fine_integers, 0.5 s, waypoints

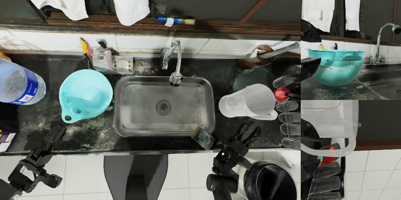R 293 -561 133, 73 -66 16, -67 -74 -5, 36. L 294 326 138, 85 -53 -1, -3 -4 -100, 31. Camera 299 5 856, 16 -9 -98, -2 -100 9
29344,-56096,13341,16276,-6728,19397,3562,29435,32602,13847,-9430,16007,-16365,3133

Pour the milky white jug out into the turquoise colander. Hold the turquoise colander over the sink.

29641,-57102,13630,16043,-7386,19526,3542,29630,32682,13587,-8775,16152,-16249,3135
